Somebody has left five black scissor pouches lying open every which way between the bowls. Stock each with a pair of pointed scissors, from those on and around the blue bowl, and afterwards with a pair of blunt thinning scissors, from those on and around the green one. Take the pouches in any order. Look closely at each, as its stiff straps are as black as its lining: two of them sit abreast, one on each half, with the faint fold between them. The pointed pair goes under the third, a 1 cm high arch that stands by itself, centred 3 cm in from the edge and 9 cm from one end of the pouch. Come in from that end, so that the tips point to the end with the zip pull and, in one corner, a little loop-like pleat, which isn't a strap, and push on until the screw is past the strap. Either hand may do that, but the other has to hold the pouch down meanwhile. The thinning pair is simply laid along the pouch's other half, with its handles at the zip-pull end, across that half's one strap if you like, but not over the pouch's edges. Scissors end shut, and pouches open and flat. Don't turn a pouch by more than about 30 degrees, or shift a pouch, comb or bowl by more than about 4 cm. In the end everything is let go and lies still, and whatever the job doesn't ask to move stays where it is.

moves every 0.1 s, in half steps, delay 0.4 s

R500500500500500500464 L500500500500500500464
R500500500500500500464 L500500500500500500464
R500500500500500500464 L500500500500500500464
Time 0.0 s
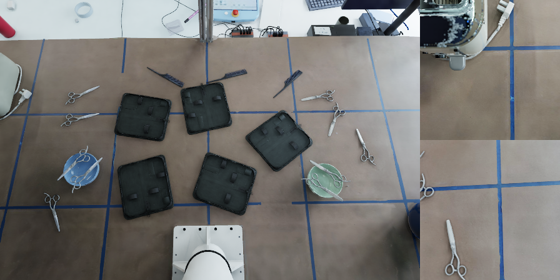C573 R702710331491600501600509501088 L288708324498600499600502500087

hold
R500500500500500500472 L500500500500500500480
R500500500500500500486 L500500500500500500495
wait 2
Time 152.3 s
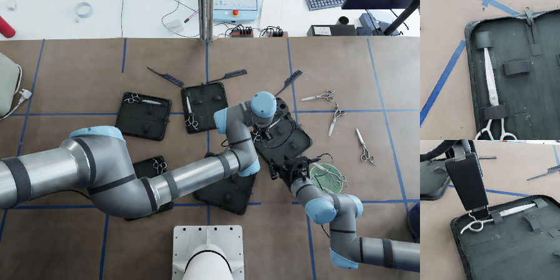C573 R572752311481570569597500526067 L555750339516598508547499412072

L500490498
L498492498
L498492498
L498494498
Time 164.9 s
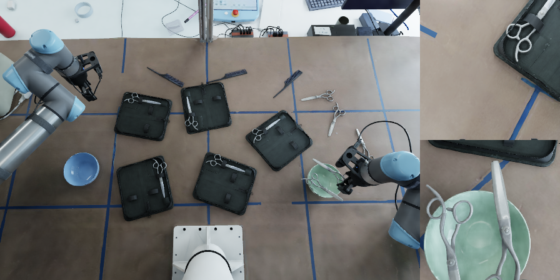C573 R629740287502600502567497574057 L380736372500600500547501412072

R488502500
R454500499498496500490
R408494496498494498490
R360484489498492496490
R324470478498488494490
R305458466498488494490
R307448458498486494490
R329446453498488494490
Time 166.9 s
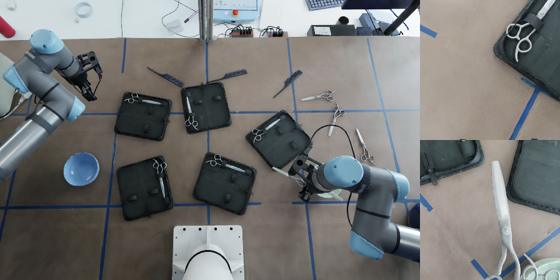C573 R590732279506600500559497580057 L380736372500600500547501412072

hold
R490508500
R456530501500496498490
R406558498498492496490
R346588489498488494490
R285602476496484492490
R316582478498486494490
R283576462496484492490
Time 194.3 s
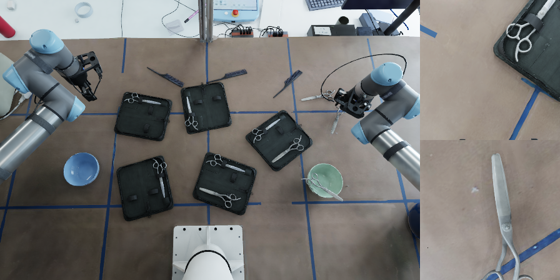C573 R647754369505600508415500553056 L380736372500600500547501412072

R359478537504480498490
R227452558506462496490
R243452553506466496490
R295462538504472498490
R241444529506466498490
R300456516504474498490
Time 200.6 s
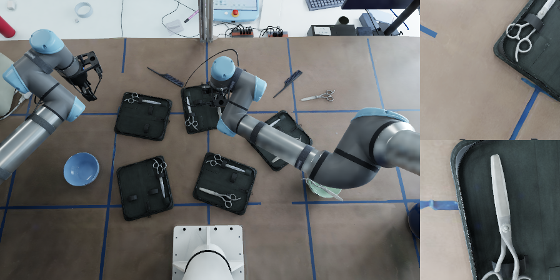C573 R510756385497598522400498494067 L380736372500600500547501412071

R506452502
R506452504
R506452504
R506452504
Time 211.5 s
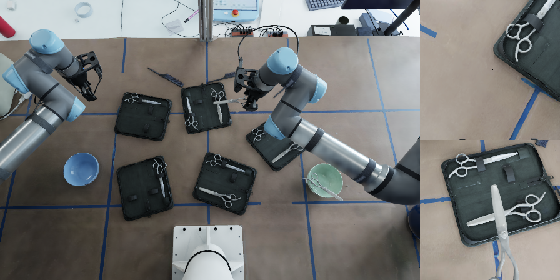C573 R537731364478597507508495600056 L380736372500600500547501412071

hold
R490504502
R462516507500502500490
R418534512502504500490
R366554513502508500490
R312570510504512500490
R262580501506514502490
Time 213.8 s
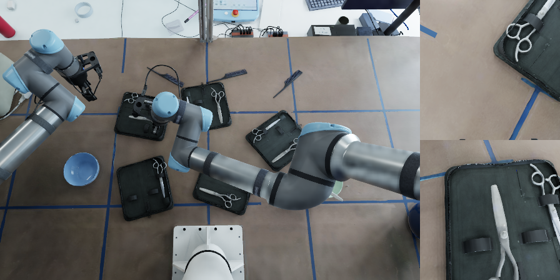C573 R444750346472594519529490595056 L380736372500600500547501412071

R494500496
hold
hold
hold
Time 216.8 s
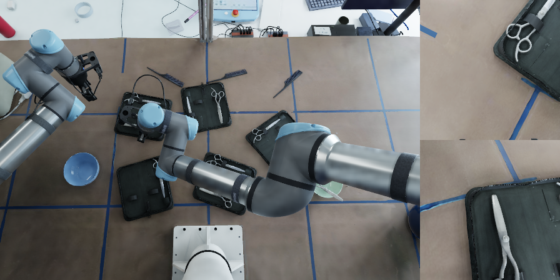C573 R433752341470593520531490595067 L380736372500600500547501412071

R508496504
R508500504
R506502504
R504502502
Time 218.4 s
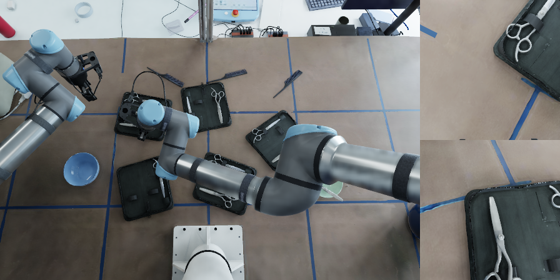C573 R435749342471594520528489595067 L380736372500600500547501412071

R614486490518440484500
R630478485520434484500
R644468477520430482500
R659458471520426482500
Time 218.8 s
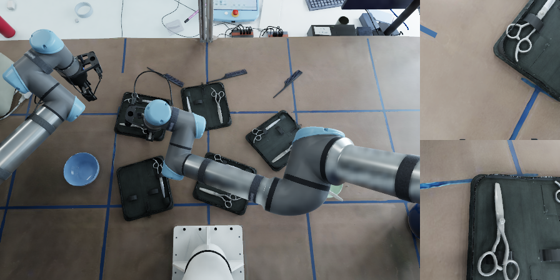C573 R442749342472594520514484598067 L380736372500600500547501412071

R671446463522422480500
R683434454522420480500
R691424448522418480500
R697412440522418480500
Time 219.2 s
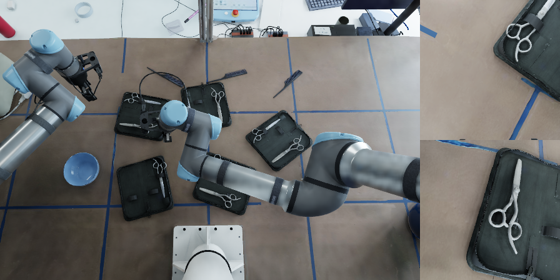C573 R456747340473594520487476596067 L380736372500600500547501412071

R699404434520418480500
R699394428520420480500
R696390422520422482500
R690386420518426482500
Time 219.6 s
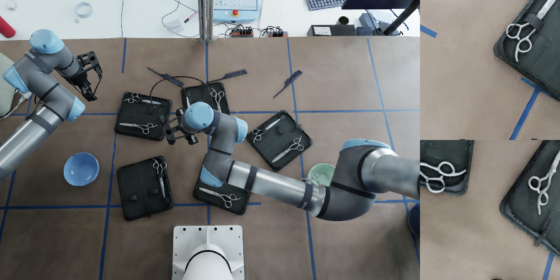C573 R481739334475595519451470582067 L380736372500600500547501412071

R680386420516430484500
R668388421516434484500
R653392425514440486500
R635402431512448488500
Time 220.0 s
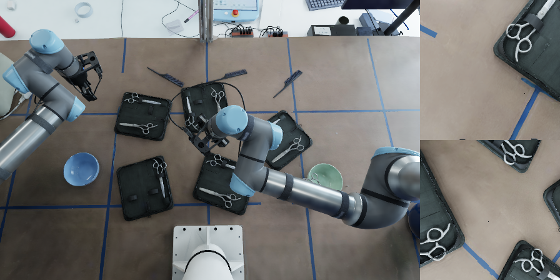C573 R504727326476595519425470558067 L380736372500600500547501412071

R615414440510456490500
R591430450508464492500
R565448465506474494500
R542466477504484496500
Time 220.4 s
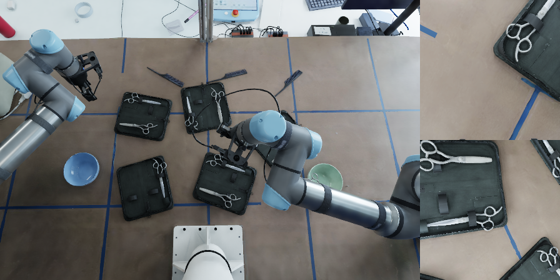C573 R524714317478596519410472534067 L380736372500600500547501412071

R524480486502490498500
R512488492
R504494496
R502496498
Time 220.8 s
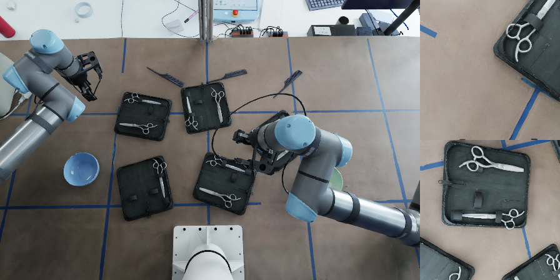C573 R535706311478596519406475521067 L380736372500600500547501412071

hold
hold
hold
R504504500500498500500
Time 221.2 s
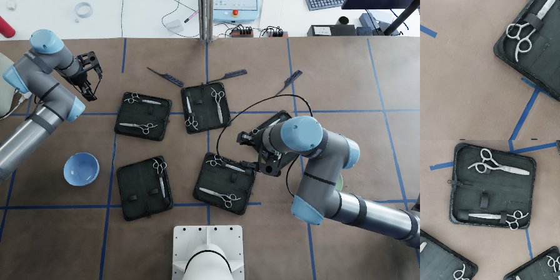C573 R536705311478596519405475519067 L380736372500600500547501412071

R520520496502490498500
R544542491504478494500
R572566485508462492500
R604588476512448488500
R633604465514434486500
R659612457516424482500
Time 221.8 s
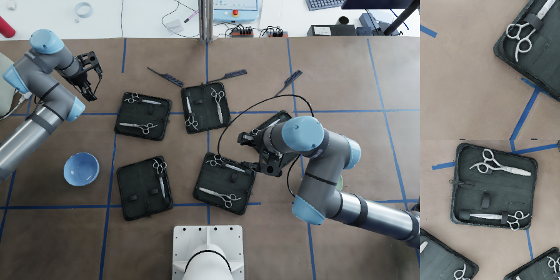C573 R537705310478596518405475517067 L380736372500600500547501412071

R681614448516418482500
R697606440518412480500
R703594436516412480500
R703578432516414480500
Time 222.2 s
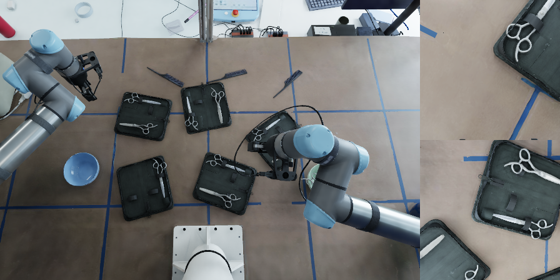C573 R548715308479596518402479497067 L380736372500600500547501412071

R693560434516418482500
R675544438514428484500
R647530447510440486500
R609520460508454490500
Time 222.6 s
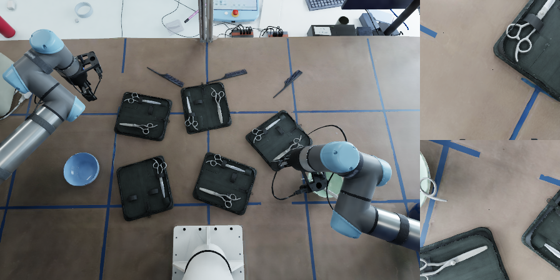C573 R574729300480596518410490458067 L380736372500600500547501412071

R572512475504470494500
R542508485502482496500
R522506492502492498500
R512504496
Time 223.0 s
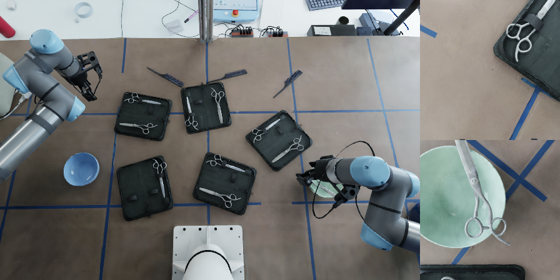C573 R593733293482597517426498433067 L380736372500600500547501412071

R506504498
R504504498
hold
hold
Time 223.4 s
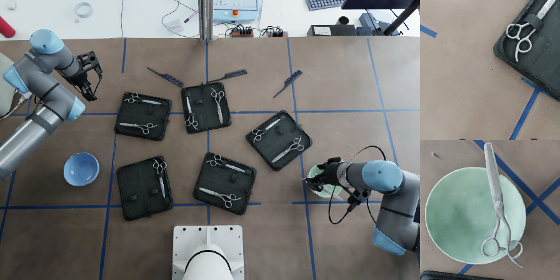C573 R598734292482597517430500428067 L380736372500600500547501412071

hold
hold
hold
hold
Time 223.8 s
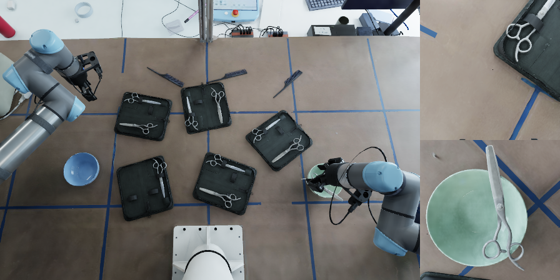C573 R599734291482597517431500428067 L380736372500600500547501412071

hold
R502524498500498500500
R510568492502494498500
R514590488504492498500
R510580490504492498500
R508558492502494498500
R504532496
R500516498
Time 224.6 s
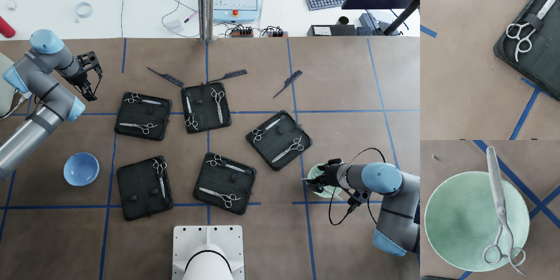C573 R600739291482597517431501427067 L380736372500600500547501412071

R498506498
R498502500
hold
hold
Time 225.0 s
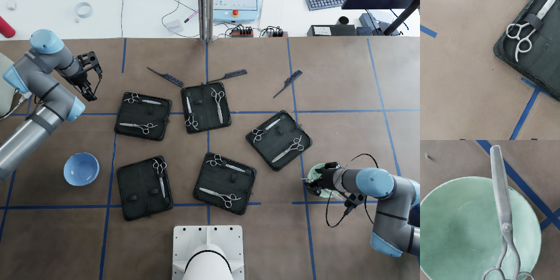C573 R601746290483597518433502426067 L380736372500600500547501412071

hold
R500500500500500500481
R500500500500500500481
R500500500500500500481
hold
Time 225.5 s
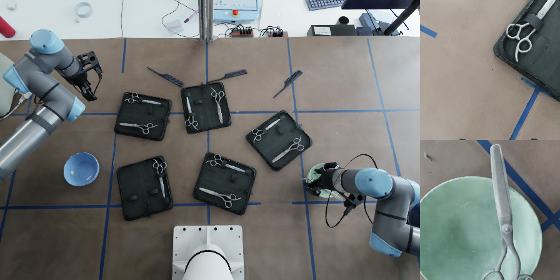C573 R601746290483597518433502425067 L380736372500600500547501412071

R500500500500500500488
R500500500500500500492
R500494500500500500492
R500490500500500500492
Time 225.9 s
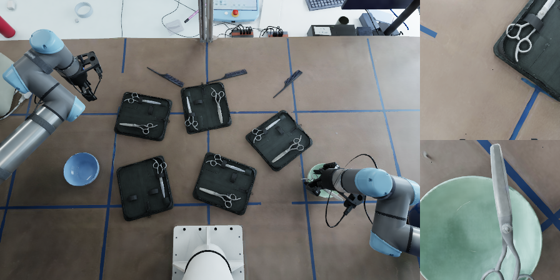C573 R600746290483597518433502425056 L380736372500600500547501412071

R500478500
R502468500
R502462500
R502458500
R502466500
R502476500
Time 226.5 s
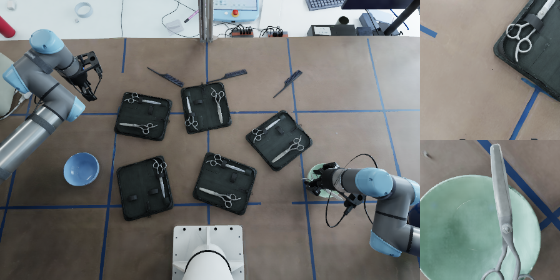C573 R600745290483597518433502425056 L380736372500600500547501412071

R502486500
R502492500
R502496500
hold
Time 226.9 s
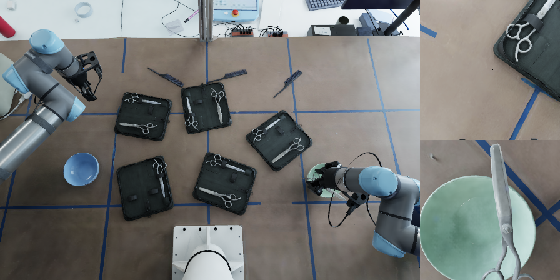C573 R600741290483597518433502425056 L380736372500600500547501412071

hold
hold
hold
R494504500500498500490
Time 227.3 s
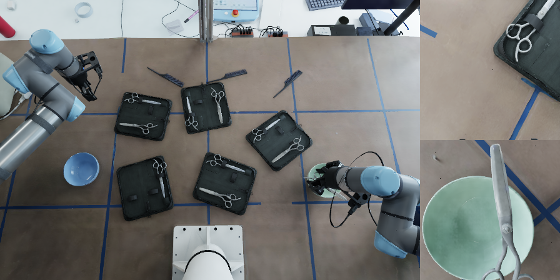C573 R600739290483597518433502425056 L380736372500600500547501412071

R474508499500490498490
R446512499498480498490
R410516498498466496490
R372516497496452494490
R338512493496440492490
R308504488496428492490
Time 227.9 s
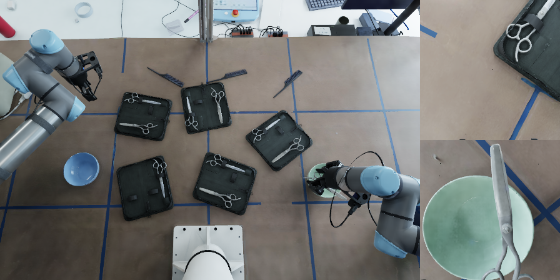C573 R599739290483597517435502424056 L380736372500600500547501412071

R284490482494418492490
R267474475494412494490
R257456469494408496490
R255438463494406498490
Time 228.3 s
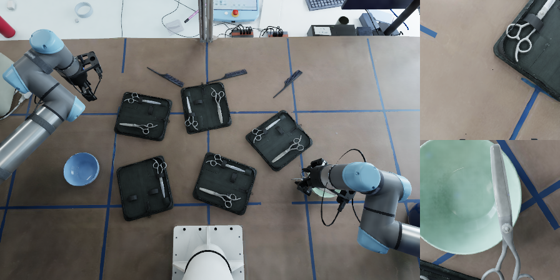C573 R586741290482598513449502414056 L380736372500600500547501412071

R261422457494406500490
R273410453494408500490
R293400450494414502490
R317398450494422504490
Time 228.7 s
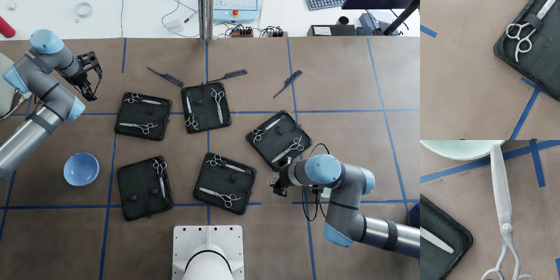C573 R559739287482598505482501402056 L380736372500600500547501412071

R345402453496432504490
R377414458496444504490
R411434468498458504490
R442456479498474502490
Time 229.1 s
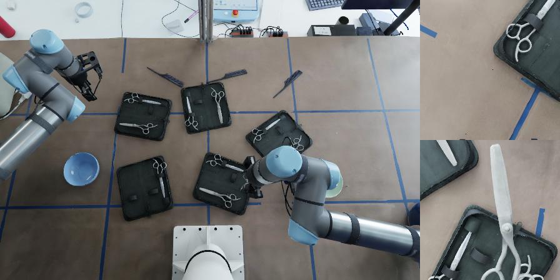C573 R529727281482598494524499403056 L380736372500600500547501412071

R466474487498484502490
R482488492498492500490
R490494496
R494498498
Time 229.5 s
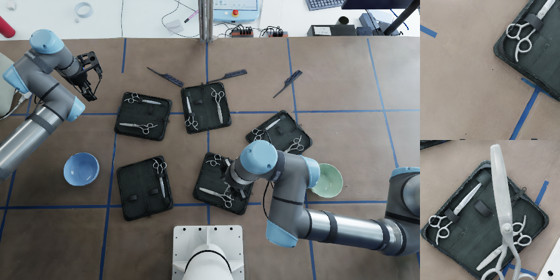C573 R516719277482598489543498410056 L380736372500600500547501412071

hold
hold
hold
hold
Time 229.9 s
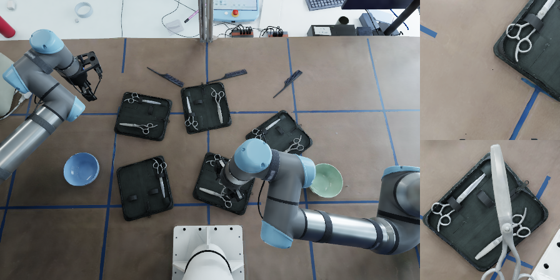C573 R513716276483598488548497412056 L380736372500600500547501412071

hold
hold
R496504500
R482512500500494502490
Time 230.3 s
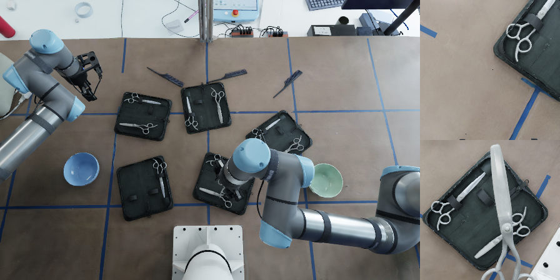C573 R513716276483598487548497412056 L380736372500600500547501412071

R458528501500486502490
R428544501500476504490
R398560500498466506490
R368576499496458506490
R344586495496448508490
R324592492494442510490
R308596488494436512490
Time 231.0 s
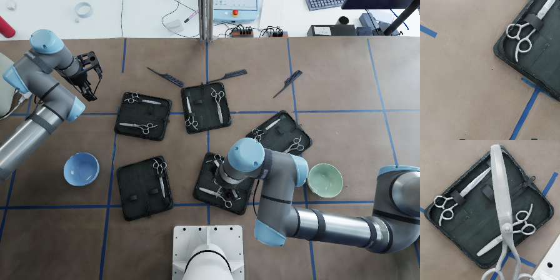C573 R507720277483598486553498415056 L380736372500600500547501412071

R298594482494430514490
R294588478494426516490
R293580472494424518490
R297570466494424520490
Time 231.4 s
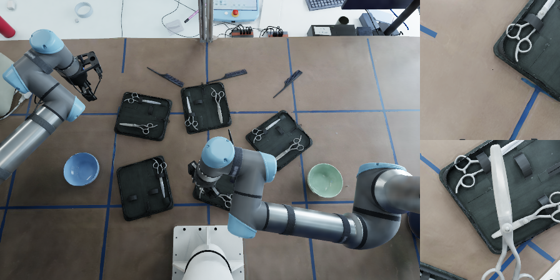C573 R491729277483597482568498427056 L380736372500600500547501412071

R305560460494426520490
R317548456492428522490
R331536453492430522490
R349524451492434522490
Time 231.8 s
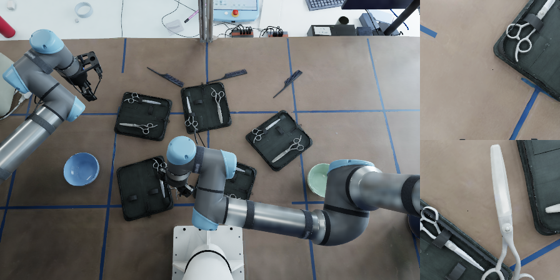C573 R464741274484595474588502453056 L380736372500600500547501412071

R367514453494440520490
R387506454494446518490
R407502458496454516490
R427498463496462514490
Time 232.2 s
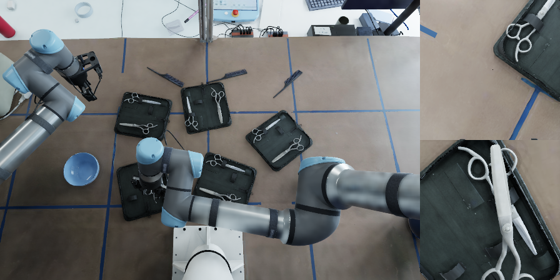C573 R442747270485593466598509481056 L380736372500600500547501412071

R449496473498474510490
R468496481498482508490
R480496486498490504490
R488498490498494504490
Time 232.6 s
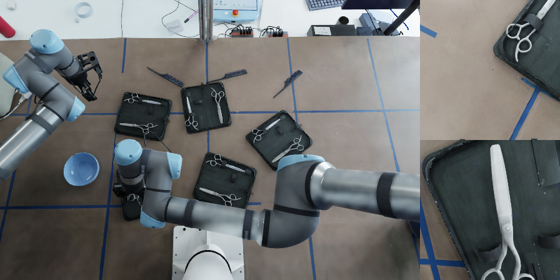C573 R431749265486591462599515500056 L380736372500600500547501412071

R492498494
R494498494
R496498496
hold
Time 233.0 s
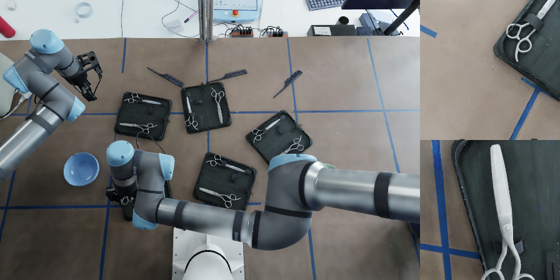C573 R426748263486590460598519509056 L380736372500600500547501412071

hold
hold
hold
hold
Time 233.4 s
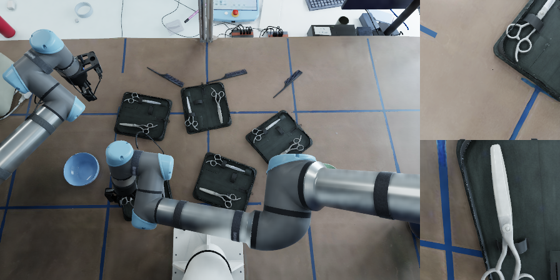C573 R425748262486590459598520510056 L380736372500600500547501412071

R498508504
R496516504502498498490
R494526506
R494532506
R496532504
R498530502
R498526502
R500520502
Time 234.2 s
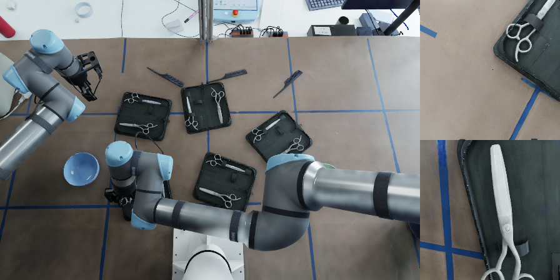C573 R425750263487590459598519510056 L380736372500600500547501412071

R500514500
R500510500
R500506500500498500514
R500504502500498500511
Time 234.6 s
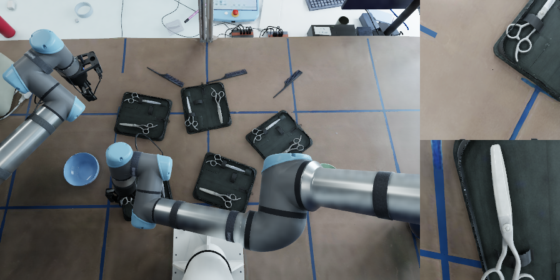C573 R424754263487590459598519511056 L380736372500600500547501412071

R500502502500498500511
R500500502500500500511
R500494500500500500510
R500490502
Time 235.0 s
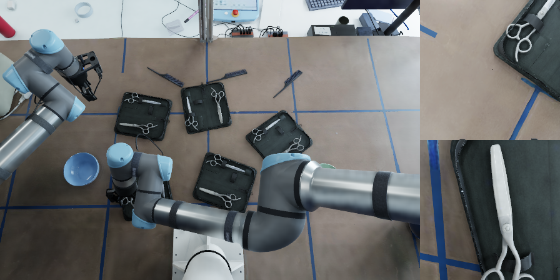C573 R424755263487590459598519511056 L380736372500600500547501412071

R500480502
R502472502500500500505
R506468502500500500505
R506462502
